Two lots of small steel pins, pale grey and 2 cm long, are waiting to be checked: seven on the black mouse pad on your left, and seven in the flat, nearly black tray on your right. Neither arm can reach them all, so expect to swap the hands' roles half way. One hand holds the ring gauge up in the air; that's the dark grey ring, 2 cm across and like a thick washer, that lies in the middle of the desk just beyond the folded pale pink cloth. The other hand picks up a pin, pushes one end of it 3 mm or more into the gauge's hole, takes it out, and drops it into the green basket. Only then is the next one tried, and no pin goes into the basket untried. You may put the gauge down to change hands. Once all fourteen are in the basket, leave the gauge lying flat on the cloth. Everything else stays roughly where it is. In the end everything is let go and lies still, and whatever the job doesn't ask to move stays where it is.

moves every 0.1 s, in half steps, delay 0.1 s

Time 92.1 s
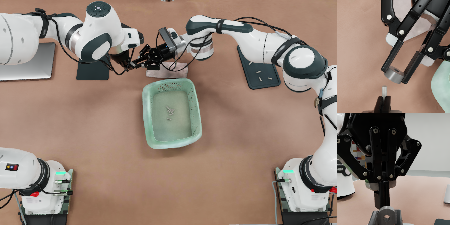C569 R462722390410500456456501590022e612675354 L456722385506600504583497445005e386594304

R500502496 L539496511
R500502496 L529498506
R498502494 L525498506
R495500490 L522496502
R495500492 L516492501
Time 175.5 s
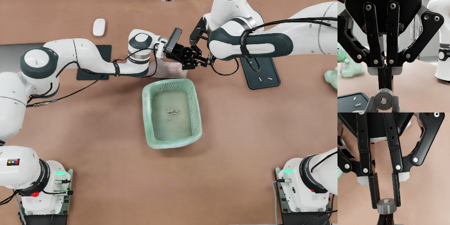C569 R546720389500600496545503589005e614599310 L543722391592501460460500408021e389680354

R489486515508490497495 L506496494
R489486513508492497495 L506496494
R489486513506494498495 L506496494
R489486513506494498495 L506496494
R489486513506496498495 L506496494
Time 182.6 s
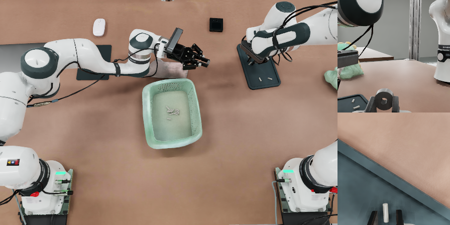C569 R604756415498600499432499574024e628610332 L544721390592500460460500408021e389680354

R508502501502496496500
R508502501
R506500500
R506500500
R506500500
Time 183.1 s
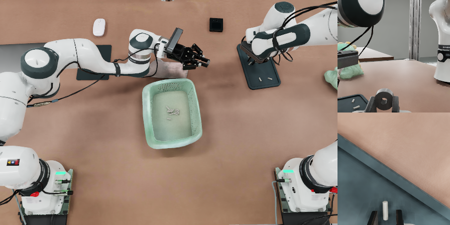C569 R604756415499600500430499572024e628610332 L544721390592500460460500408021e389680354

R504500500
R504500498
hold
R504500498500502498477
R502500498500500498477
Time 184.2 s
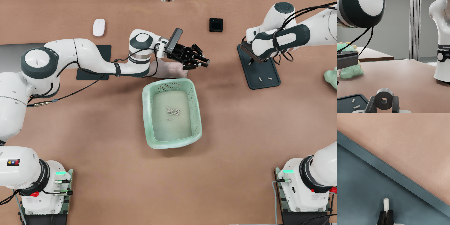C569 R605756416500600500431500572005e628610331 L544721390592500460460500408021e389680354

R489398487500544500495
R474362478500562500495
R440346450500582500495
R412348424500594502495
R386372396500604504495
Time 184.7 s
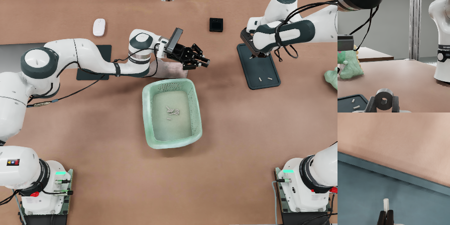C569 R602743416503600501459500591005e627605325 L544721390592500460460500408021e389680354

R377398379498612506495
R376416371498614506495
R380426373498616506495
R380428377498612506495
R381426381498608506495
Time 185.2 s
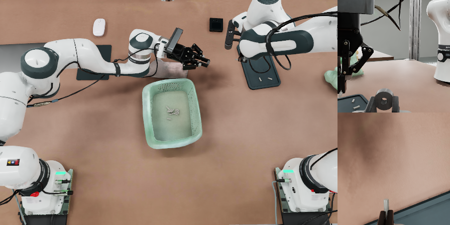C569 R579729399504600502529497596005e622597310 L544721390592500460460500408021e389680354

R378432403497596508495
R376438423497586508495
R390452456496564506495
R401462485494546506495
R422472502494526506495
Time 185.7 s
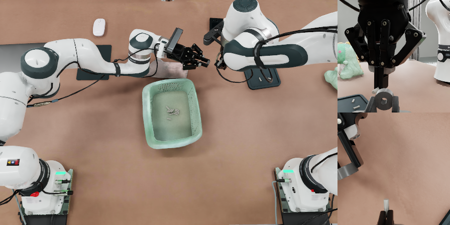C569 R558722386504600502575496566005e618595304 L544721390592500460460500408021e389680354

R437482511492514505495
R448490508492506505495
R454490503492502505495
R456486499492502505495
R458482495494502504495
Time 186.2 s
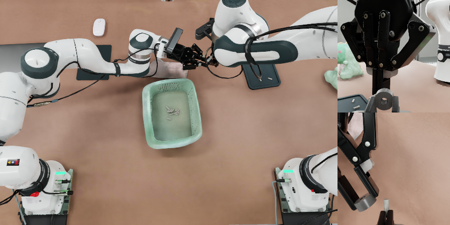C569 R551721389503600502580496559005e615597307 L544721390592500460460500408021e389680354

R459480493494502502495
R461480493494500502495
R463480491494500504495
R465480489496498504495
R467480486496498504495 L504500496
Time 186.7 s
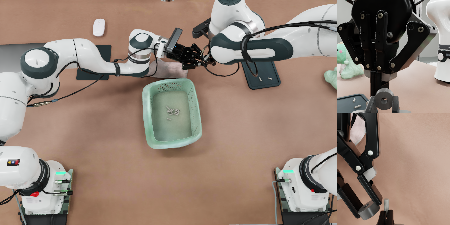C569 R549721390503600501581497558005e614598309 L543721391592500460460500408021e389680354

R467480486496498504495 L504500496
R467478486496498504495 L504500496
R467478486496498504495 L504500496
R469480486496498504495 L504500498
R469484488496500506495
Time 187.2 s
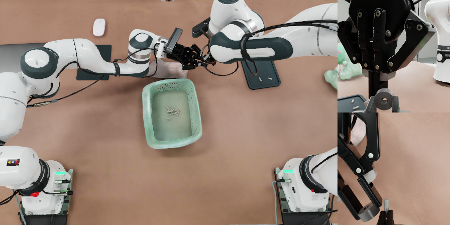C569 R548721390504600500581497559005e614598309 L543721390591500459459500409021e389680354

R471488486498500506495 L504502502
R471490486498500506495 L504502504
R473490486498500506495 L504502504
R485490481498500506495 L504502504
R498488474498500506495 L504502504
R506488471498500506495 L504502504
R514488467498500506495 L504502504
R519488464498500506495 L504502504
R525488464498500506495 L502502504
R521486464498500506495 L502502506
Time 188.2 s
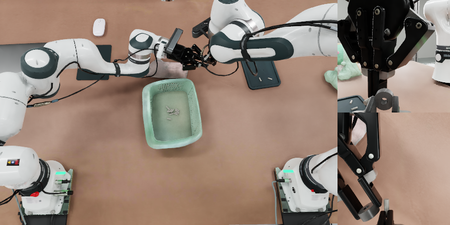C569 R549720389504600500581497559005e614598309 L544721389591500459459500409021e389680354

R517484465498500506495 L501502508
R513482465498500506495 L500502506
R514482467
R514484473
R514486477
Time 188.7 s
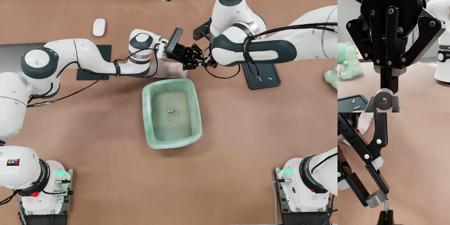C569 R549720386504600500581497559005e615597307 L544721390592500460460500408021e389680354

R514486479
R515488481
R515488481
R515488485
R513490489
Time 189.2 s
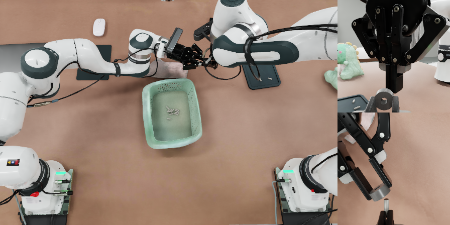C569 R549719384503600499581498558005e616596305 L544721390592500460460500408021e389680354

R512494497
R506500502
R500504504
R496506504
R494504504
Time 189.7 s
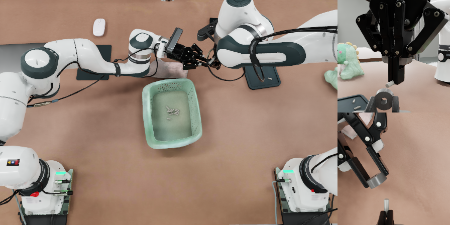C569 R552717383502600500581499558005e618594302 L544721390592500460460500408021e390680354

R494504504
R494504504
R494504504
R494504504
R494504504
R494504504
R496504506
R496502504
R498500504
hold
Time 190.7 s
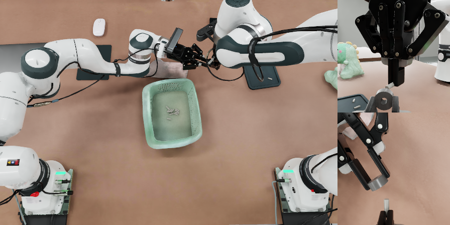C569 R551718384502600499581499559005e617595303 L544721390592500460460500408021e390680354

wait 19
R494500502
R488500505
R481502509500498498495
R477502514
R473506518
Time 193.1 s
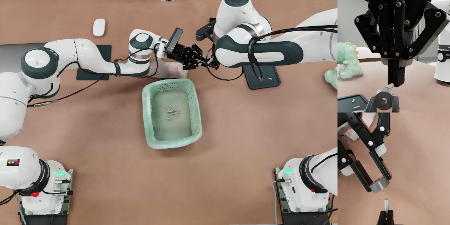C569 R550718384502600499581499559005e617595304 L544721390592500460460500408021e390680354

R471510520
R472514522
R472516522
R472514522
R470512522
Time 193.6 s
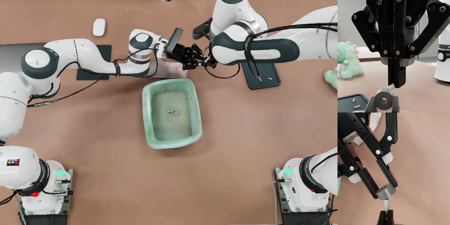C569 R548717385502600498580500560005e616596305 L544722391592500460460500408021e390680354

R471510520 L502496496
R471510520 L504496494
R471510520 L504494494
R473510518 L504494494
R473510518 L504494494
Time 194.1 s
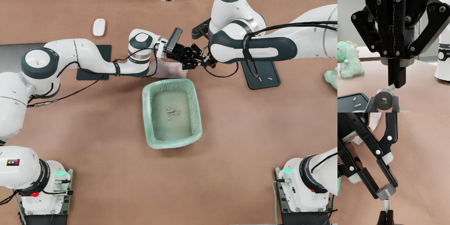C569 R547718385502600497580500559005e615597307 L543722391592500460460500408021e390680354

R473508518 L504494494
R473508520 L504494494
R473506520 L504494494
R473506518 L503494492
R493506511506498502495 L503494492
R514506501506498504495 L503494492
R532508496506498504495 L503494492
R550512492506498504495 L503496492
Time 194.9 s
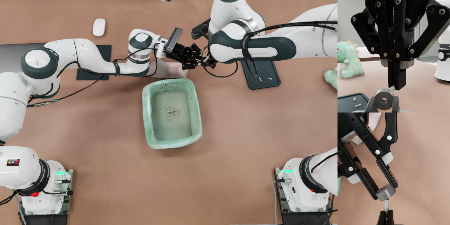C569 R547719385503600496581500559005e615597307 L543722391592500460460500408021e390680354

R556510492506498504495 L502498496
R557506490506498502495
R541502491 L495504510
R526498494 L493506513
R508496499 L493506513
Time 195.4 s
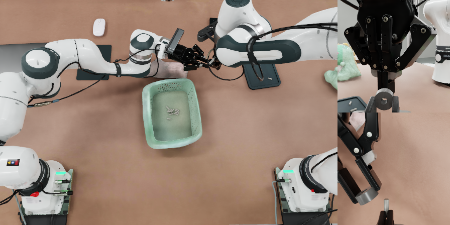C569 R553721385502600498581500559005e617596306 L545720389591500459459500409021e390680353

R496496504 L493506511
R488496507 L495506508
R479496512 L498506504
R473498516 L500504500
R469502518
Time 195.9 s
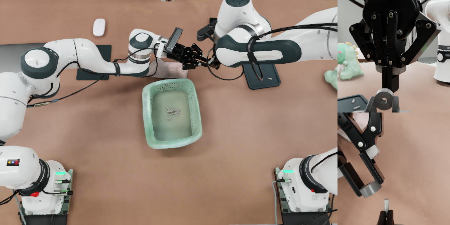C569 R551720385501600499580500560005e617596306 L543721390591500460460500409021e389680354

R467508518
R465512521
R475512516
R481508515 L504498494
R485506513 L505494492
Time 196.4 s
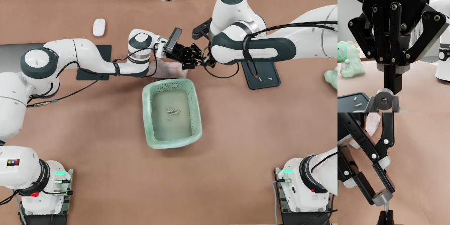C569 R547720387500600498580501560005e615597308 L543722392592501461461500408021e389680354

R489504513 L507494487
R491504513 L507494489
R491504513 L507494489
R491504513 L507494489
R491504513 L507494489
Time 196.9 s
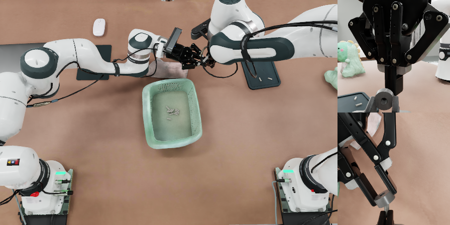C569 R546720387501600498580500560005e614598308 L543722392592501461461500408021e389680354

R491504513 L507494489
R491502513502486500495 L507494489
R489502513502474502495 L507494489
R483502519502454502495 L507494489
R478502526502440502495 L507494489
R478502528502434504495 L507494489
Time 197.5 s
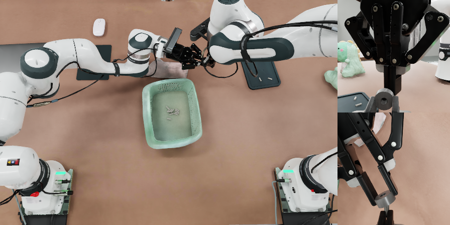C569 R547720387502600498572499569005e614598309 L543722391592501461461500408021e389680354

R480502528502434504495 L507494489
R480502526502444506495 L507494489
R482502521502454506495 L507492489
R483502519502470504495 L507494491
R487502517502482504495 L506494496
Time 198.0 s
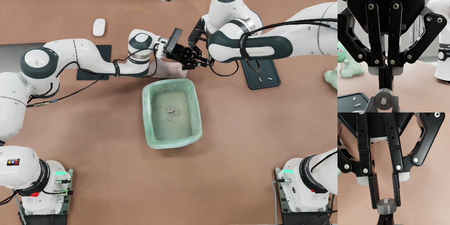C569 R546720389503600498545500589005e614599310 L543722391592501460460500408021e389680354

R487502517502488504495 L506494496
R487502517502492504495 L506494496
R487502517502494504495 L506494496
R487502517502494504495 L506494496
R487502517502494504495 L506494496
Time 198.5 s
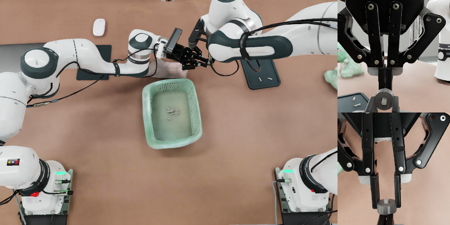C569 R546720389503600498541501591005e614599310 L543722391592501460460500408021e389680354

R487502517502494504495 L506494496
R501500508504492506495 L506494496
R512500499505490508495 L506494496
R520500497505492508495 L506494496
R526498494505494508495 L506494496
R531498490504496506495 L504494496
R539498487504496506495 L502494498
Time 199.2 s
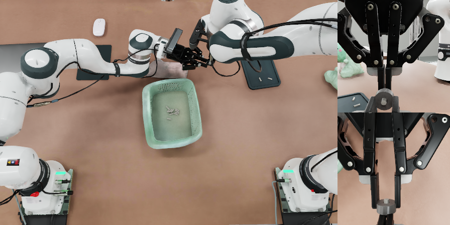C569 R547720389502600499539500592005e615598310 L544722390592501460460500408021e389680354

R547498486504496506495 L500494502
R553498484502498506495 L498494504
R565500479 L496496506
R574500476 L493498509
R579502462 L491500509
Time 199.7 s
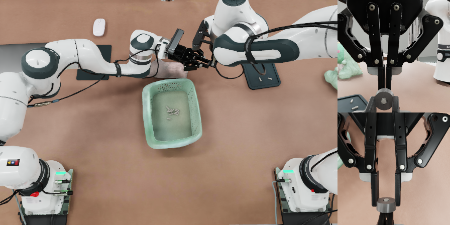C569 R549720388500600501538499592005e617596307 L545721389591500460460500409021e390680353

R580502446 L491500509
R528502424 L491502509
R471498402 L491506511
R413494386500500504495 L491508511
R380494377500504502495 L493508509
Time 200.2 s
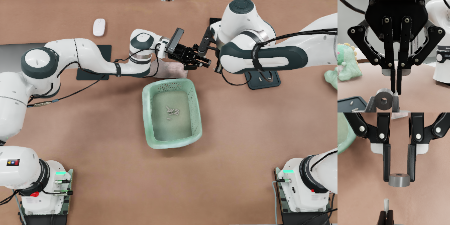C569 R552721380501600500537499593005e619594302 L545720389591500459459500409021e390680354

R370496377500508502495 L494508504
R369498385500508500495 L498508500
R370510399500510500495 L502506498
R371524409500510498495
R394570430498510496495
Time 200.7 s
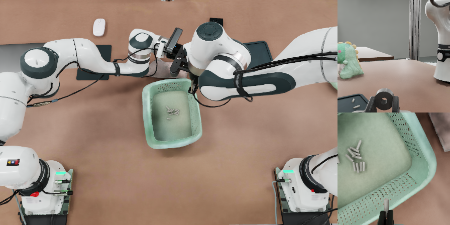C569 R524719356498600501541500591005e612595299 L543721390591500460460500409021e389680354

R418610446498508494495
R454630473498508494495
R478634496498508496495
R497606510500508498495
R505574516502506500495
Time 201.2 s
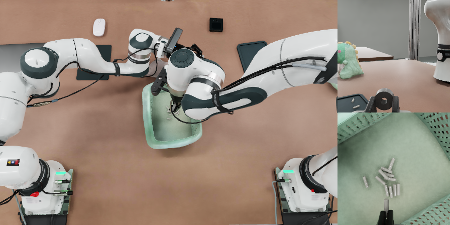C569 R510736346500600499546501589005e601603307 L543721390591500459459500409021e389680354

R507524514502504500525
R509488507504502500525
R510440505504502498525
R516406503504502498513
R557380508502508496500
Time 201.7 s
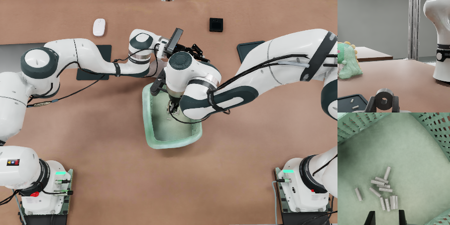C569 R508741349499600499548501588029e599606310 L544721390591500459459500409021e390680354

R595362513502512498500
R652400525500518498500
R697444533498520498500
R725490535498522498500
R733516535498526498500
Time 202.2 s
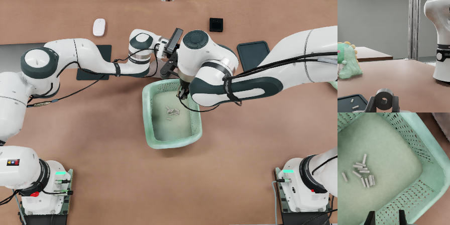C569 R523723356500600501557500582030e610597302 L544721390591500459459500409021e390680354

R725524535498528500500
R719522532500530502500
R713518532500530504500
R709516532500530504500
R709514530502532504500
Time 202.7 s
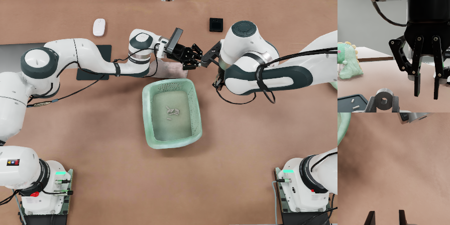C569 R560728367502600499571499570030e621592296 L544721390591500459459500409021e390680354

R705514531502532504500
R703516529502532504500
R699516529500530504500
R683536532500528504500
R667556538502526504500
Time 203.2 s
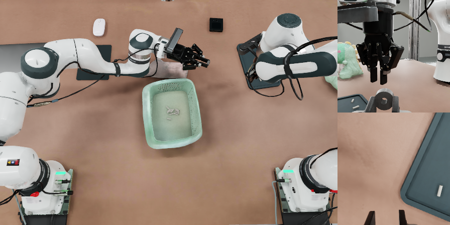C569 R597732378502600499584499554030e629590296 L544721390591500459459500409021e390680354

R611586534502524504500
R562612529500522504500
R523612516498518502500
R505600512496516502500
R501572508498512500500
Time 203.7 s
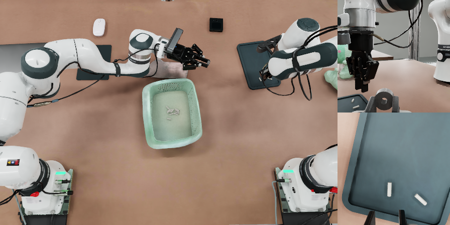C569 R614746385500600501591499541030e630594307 L544721390591500460460500409021e390680354

R504548506498508500500
R506528500
R508518495
R510514493
R509514491
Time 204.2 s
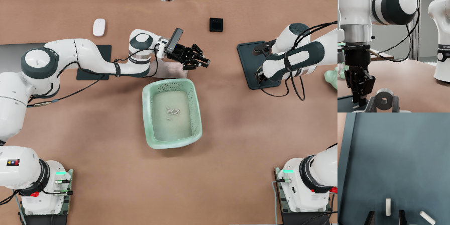C569 R613754387500600499592500538030e629599316 L544721390592500460460500408021e390680354

R509516489
R509518489
R509514489
R509510491
R509506491
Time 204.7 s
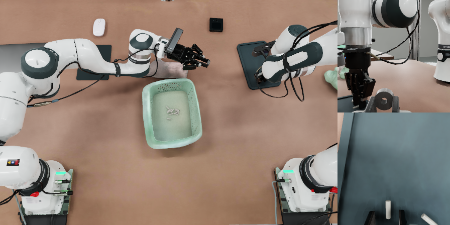C569 R613756387500600499593500538030e629600318 L544721390592500460460500408021e390680354

R509504491
R511504491
R511504489
R509504489
R507504487
R505502488
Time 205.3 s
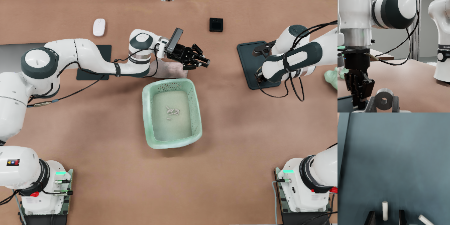C569 R614756388500600500593500537030e629600318 L544721390592500460460500408021e390680354

R505502488
R505494488
R505488488
R505486488500502500470
R505486488500502500470
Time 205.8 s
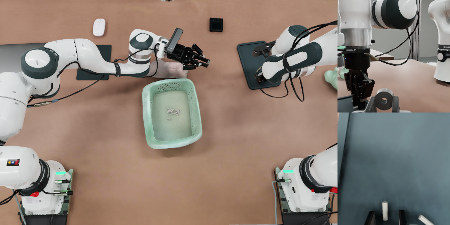C569 R614756388500600500593500537029e628600318 L544721390592500460460500408021e390680354

R505488488500500500471
R501488486500500500488
R501476486500500500495
R501466486500500500495
R497434488500498500495
